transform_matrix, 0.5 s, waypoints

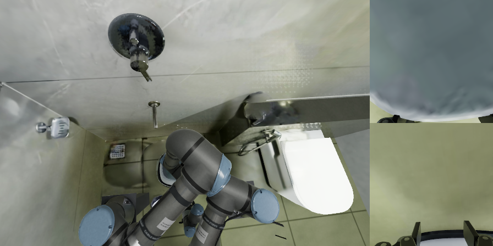R -27 -47 46, 54 0 -84, 0 100 0, 56. L 181 -112 273, -1 -1 -100, 96 -28 0, 87. Camera 121 26 1457, 34 -9 -94, -9 -99 6
right matrix: -0.841 0.001 0.542 -0.027 0.000 1.000 -0.001 -0.047 -0.542 0.000 -0.841 0.046; gripper: 0.056
left matrix: 0.283 0.959 -0.006 0.181 0.959 -0.283 -0.010 -0.112 -0.011 -0.003 -1.000 0.273; gripper: 0.087

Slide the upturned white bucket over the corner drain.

left matrix: 0.283 0.959 -0.006 0.193 0.959 -0.283 -0.008 -0.073 -0.009 -0.003 -1.000 0.273
